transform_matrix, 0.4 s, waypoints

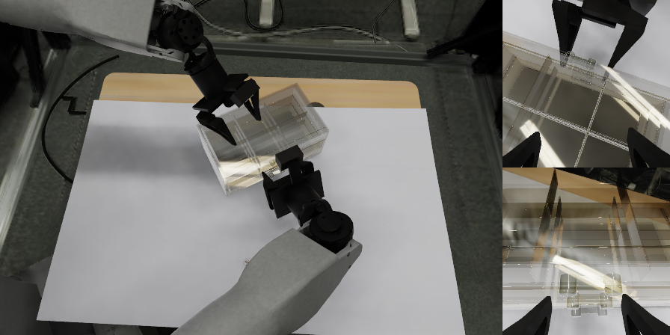R 690 -48 52, 7 86 -51, 100 -8 1, 57. L 664 42 117, 20 -64 -75, -96 -29 0, 71. Camera 508 -273 726, 19 35 -92, 86 -50 -2
right matrix: 0.034 0.997 0.070 0.690 0.507 -0.077 0.859 -0.048 0.861 0.006 -0.508 0.052; gripper: 0.057
left matrix: 0.220 -0.956 0.196 0.664 -0.713 -0.294 -0.636 0.042 0.666 0.000 -0.746 0.117; gripper: 0.071

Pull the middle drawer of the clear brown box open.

right matrix: 0.030 0.998 0.059 0.692 0.502 -0.066 0.863 -0.051 0.865 0.004 -0.502 0.056; gripper: 0.022
left matrix: 0.223 -0.956 0.192 0.665 -0.722 -0.294 -0.626 0.042 0.655 0.001 -0.755 0.117
